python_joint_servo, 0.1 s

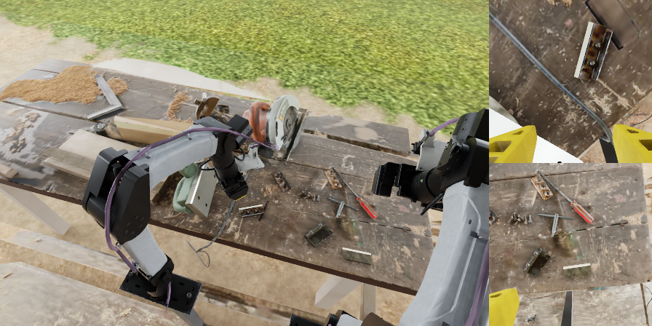R joints -14 77 98 -83 -5 -12, 273 -282 323, 48 -2 -88, -2 -100 2, 94. L joints -19 92 73 -63 6 27, 294 114 137, 11 -14 -98, -72 -70 2, 54. Camera -107 -44 777, 60 19 -78, 30 -95 0
right.servo_j([-0.240, 1.339, 1.709, -1.451, -0.090, -0.204])
right.gripper.move(0.094)
left.servo_j([-0.325, 1.609, 1.281, -1.093, 0.097, 0.464])
left.gripper.move(0.054)

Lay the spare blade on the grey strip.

left.servo_j([-0.405, 1.702, 1.273, -1.034, 0.067, 0.527])
left.gripper.move(0.053)
